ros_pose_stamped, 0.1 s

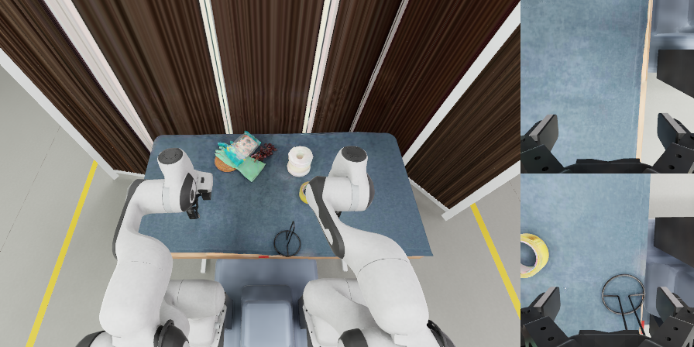R 325 -253 308, -3 1 -100, -100 1 3, 85. L 328 249 315, -1 -2 -100, -100 -3 1, 85. Camera -100 -11 1263, 51 2 -86, 0 -100 -2
right_pose: {position: {x: 0.3246, y: -0.2530, z: 0.3079}, orientation: {x: 0.702, y: -0.712, z: -0.015, w: 0.008}}
right_gripper: {position: 0.0850}
left_pose: {position: {x: 0.3282, y: 0.2486, z: 0.3151}, orientation: {x: 0.717, y: -0.697, z: 0.001, w: 0.010}}
left_gripper: {position: 0.0849}

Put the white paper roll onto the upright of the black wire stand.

right_pose: {position: {x: 0.3315, y: -0.2519, z: 0.3057}, orientation: {x: 0.702, y: -0.712, z: -0.008, w: 0.004}}
